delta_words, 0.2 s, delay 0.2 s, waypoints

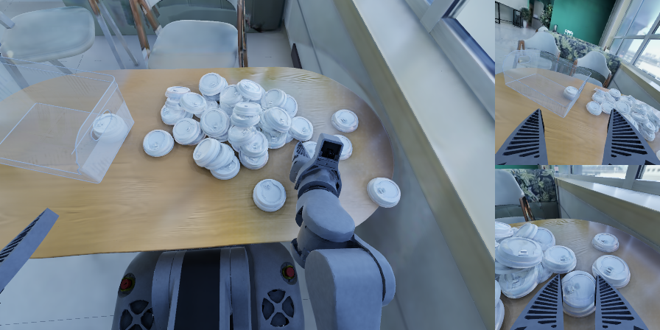R 191 518 336, 23 56 79, 96 0 -28, 61. L -342 359 84, -4 35 93, 94 -32 16, 119. Camera 545, 2 88 48, 100 -3 0

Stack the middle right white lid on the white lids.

R left 34 up 41 near 36 ccw 6 tipright 1 close 6
